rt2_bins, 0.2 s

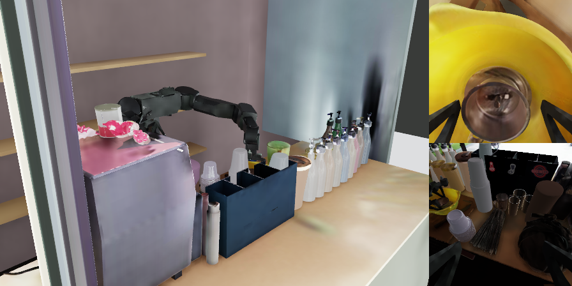R 510 -290 288, 84 31 -44, 34 -94 0, 99. L 699 111 68, 16 -22 -96, -82 -57 0, 99. Base. Camera 1781 -1180 829, -67 65 -34, 70 72 0

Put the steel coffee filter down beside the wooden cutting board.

0 128 128 128 128 128 128 3 128 130 124 129 130 130 2 128 128 128
